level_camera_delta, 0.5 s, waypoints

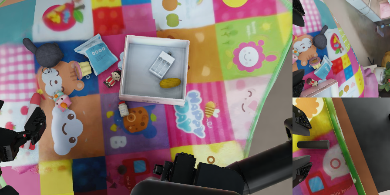R 78 1096 17, -1 100 2, -97 -2 25, 41. L -306 887 187, 14 57 81, 98 1 -18, 82. Camera 1133, 0 98 22, 100 0 0

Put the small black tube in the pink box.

R502526498500500500459
